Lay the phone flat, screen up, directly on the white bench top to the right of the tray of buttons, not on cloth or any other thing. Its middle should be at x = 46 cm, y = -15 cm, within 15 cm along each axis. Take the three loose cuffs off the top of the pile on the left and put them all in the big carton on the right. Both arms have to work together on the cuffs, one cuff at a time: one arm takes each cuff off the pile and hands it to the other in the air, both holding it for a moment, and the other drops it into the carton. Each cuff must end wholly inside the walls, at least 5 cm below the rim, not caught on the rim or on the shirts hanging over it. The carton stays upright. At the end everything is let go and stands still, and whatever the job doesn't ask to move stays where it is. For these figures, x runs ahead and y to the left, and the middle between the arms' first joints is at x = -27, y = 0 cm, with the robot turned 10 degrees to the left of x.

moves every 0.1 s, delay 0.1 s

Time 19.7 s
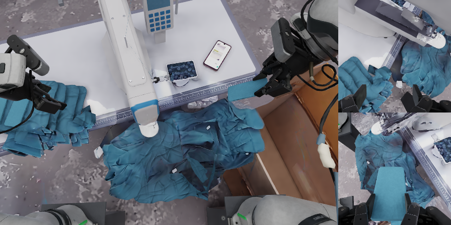C569 R569657329456589487516522596052e579560226 L421657320528594517573490432078e404570191

R566570500495519484490 L414556509495474509500
R566570499496520484490 L412555507495474509500
R567569498496520484490 L411554506495475508500
R567569497497520484490 L410554504496476508500
R568568496498520484490 L409553503496477508500
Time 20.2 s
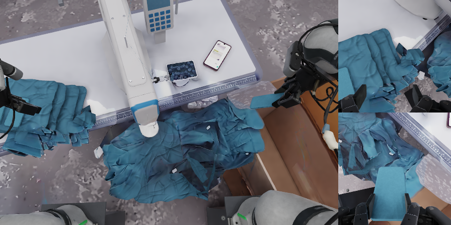C569 R595682331470595491542522588052e582559238 L391675321517597519590493457078e409564203

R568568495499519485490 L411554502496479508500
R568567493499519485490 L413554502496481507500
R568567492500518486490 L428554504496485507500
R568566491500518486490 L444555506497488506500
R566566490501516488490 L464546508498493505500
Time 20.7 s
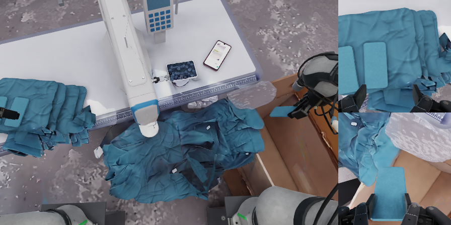C569 R622706330485599496565513575052e591561254 L363693320507598519598497481078e406560224

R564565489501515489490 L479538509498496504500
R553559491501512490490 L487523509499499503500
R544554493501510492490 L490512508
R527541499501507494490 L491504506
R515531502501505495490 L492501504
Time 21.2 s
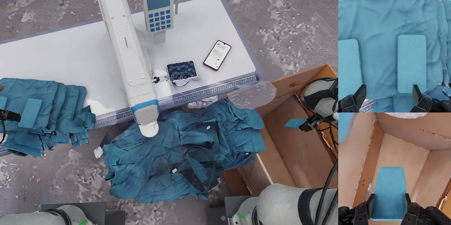C569 R644728325496600498577504563052e604569270 L358704322504599516599498485078e404560240

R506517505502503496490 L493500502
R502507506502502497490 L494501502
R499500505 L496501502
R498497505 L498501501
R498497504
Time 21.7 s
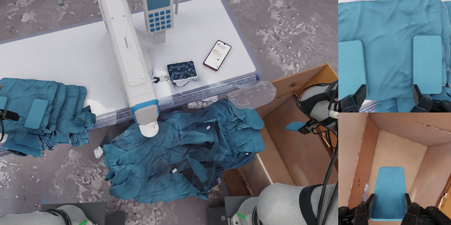C569 R647735325498600499579502561052e608573276 L356704322503598517599500486078e404560241

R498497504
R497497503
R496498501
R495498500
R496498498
